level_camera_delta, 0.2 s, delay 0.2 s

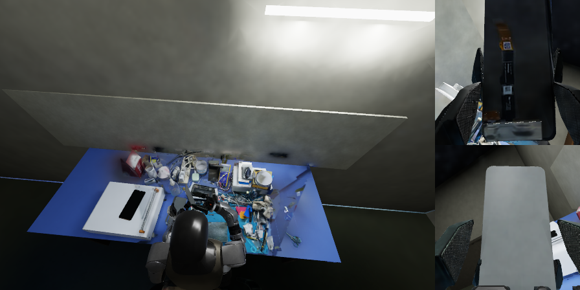R -101 789 307, -88 -45 14, -10 48 87, 82. L -113 823 291, 61 -67 43, 9 -48 -87, 69. Camera 1024, 1 77 64, 100 -2 0

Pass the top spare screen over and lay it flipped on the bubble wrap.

R489498500501500498501 L500500500500500500488
